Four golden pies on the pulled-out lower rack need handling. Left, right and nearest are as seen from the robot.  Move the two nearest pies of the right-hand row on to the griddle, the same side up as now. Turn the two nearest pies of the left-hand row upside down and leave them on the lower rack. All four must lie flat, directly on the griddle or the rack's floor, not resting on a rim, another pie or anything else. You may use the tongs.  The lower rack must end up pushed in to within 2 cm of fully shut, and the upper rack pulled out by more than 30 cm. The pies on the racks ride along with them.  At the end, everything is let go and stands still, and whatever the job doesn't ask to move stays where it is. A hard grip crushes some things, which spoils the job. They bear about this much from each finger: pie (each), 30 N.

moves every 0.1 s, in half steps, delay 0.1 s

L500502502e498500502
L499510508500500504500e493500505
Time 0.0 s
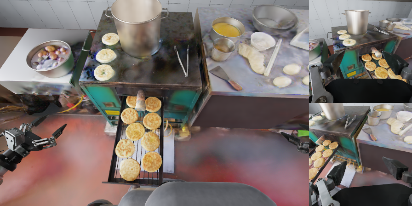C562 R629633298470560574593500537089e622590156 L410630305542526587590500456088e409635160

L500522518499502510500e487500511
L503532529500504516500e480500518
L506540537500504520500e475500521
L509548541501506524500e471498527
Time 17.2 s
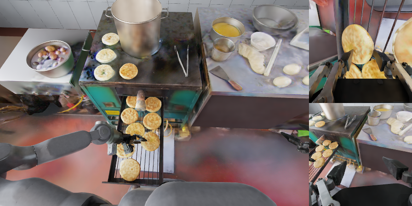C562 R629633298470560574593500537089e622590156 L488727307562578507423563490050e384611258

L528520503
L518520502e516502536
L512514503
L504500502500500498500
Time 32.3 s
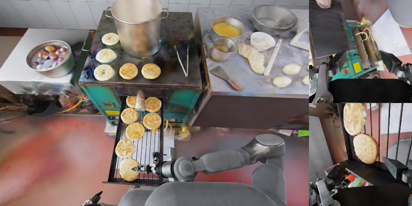C562 R480715264430571503571570498089e623657280 L429740236555552566467586460076e394611174

hold
R504512502500498500494
R509524505500494500494
R513532512500494500488
R514534516500494500488
R514532516500494498488
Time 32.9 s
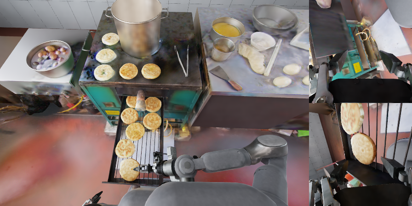C562 R481720265429570499570571501078e625656279 L429740236555552566467586460076e394611174

R514532516500494498488
R495532511502496500488
R479536508502500500488
R464522498500500500488
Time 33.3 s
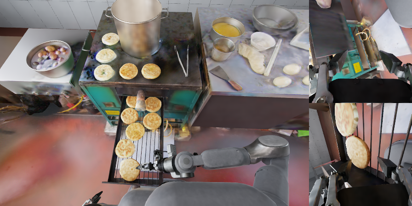C562 R481726267429571497571571503063e624657279 L429740236555552566467586460076e394611174

R460510497498500500488
R458502499500500500491
R460502501500500500495
R460500497
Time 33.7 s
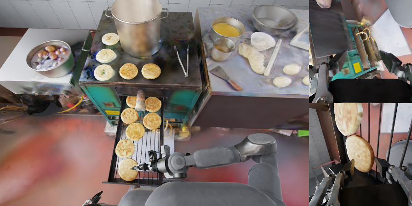C562 R473727266430571497571570503051e616661283 L429740236555552566467586460076e394611174

R462500500
R466510500
R470520501
R478520501
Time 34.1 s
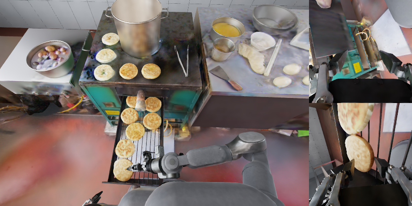C562 R467729266430571497571571503051e610664285 L429740236555552566467586460076e394611174

R484514500
R492500501
R496488502502500504500
R494470501501500508500
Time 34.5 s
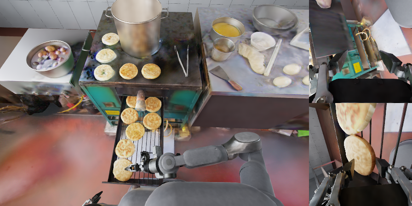C562 R465730266429570496570571503051e608665285 L429740236555552566467586460076e394611174

R490458501501500512500
R478452499500500514500
R472452501500500514500
R466464500499500512494
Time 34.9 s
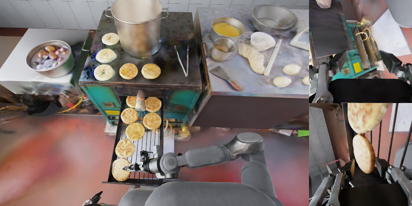C562 R461722266424564497564577503051e609665285 L429740236555552566467586460076e394611174

R464476498499500512494
R472492499499500510488
R484504500501500506488
R494510501502502502488
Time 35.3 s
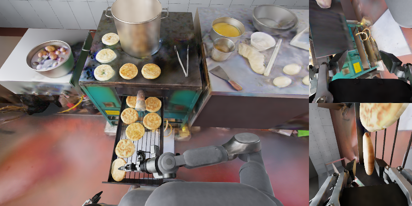C562 R456719265420560496560580503042e607667284 L429740236555552566467586460076e394611174

R502510498500500500488
R502504500500500500488
R502498502500500500488
R507476505500486500488
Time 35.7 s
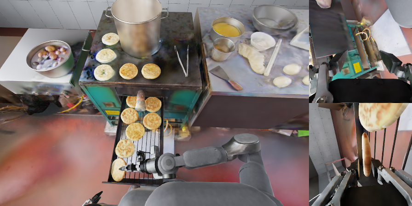C562 R456720265420559496559581503026e608666285 L429740236555552566467586460076e394611174

R515456508500470500488
R521426527504466502488
R525408531504468502490
R513436526506482503492
